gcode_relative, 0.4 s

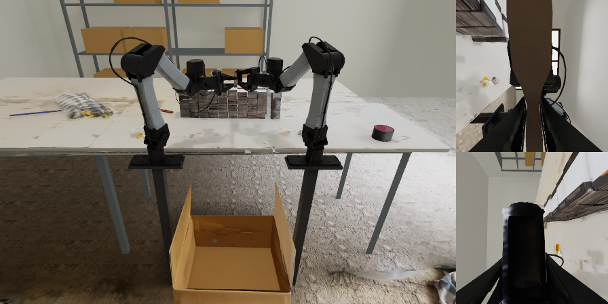R 354 -18 248, 50 87 -2, -2 -1 -100, 48. L 277 -1 250, 32 -95 -1, 2 0 100, 24. Camera -908 30 560, 87 0 -49, 0 -100 0

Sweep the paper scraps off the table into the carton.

T1 G91 G1 X0.0 Y0.0 Z0.0 A0.0 B0.0 C0.0 S85.2
T2 G91 G1 X0.0 Y0.0 Z0.9 A0.0 B0.0 C0.0 S0.0
